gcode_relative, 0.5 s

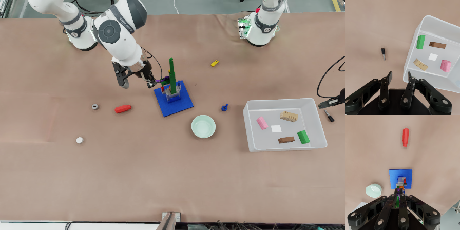R 418 -63 231, -8 25 -97, -93 -36 -1, 8. L 499 714 140, -14 -8 -99, 32 -95 3, 50. Camera 871 50 1022, -35 -4 -94, 0 100 -4

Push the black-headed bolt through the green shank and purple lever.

T1 G91 G1 X0.0 Y0.0 Z0.0 A0.0 B0.0 C0.0 S0.0
T2 G91 G1 X4.4 Y60.2 Z-31.7 A-0.3 B0.2 C-0.1 S50.0
